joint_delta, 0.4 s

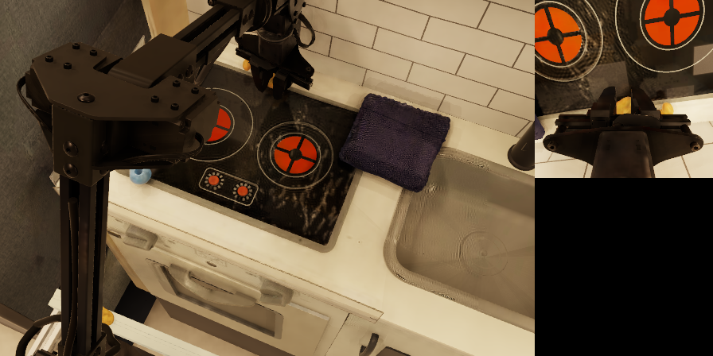R joints 0 30 -5 1 63 8, 389 1 32, 1 0 -100, 14 99 0, 17. Camera 19 -153 565, 41 18 -89, 40 -92 0

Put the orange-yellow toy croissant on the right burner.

R440412614498472403483
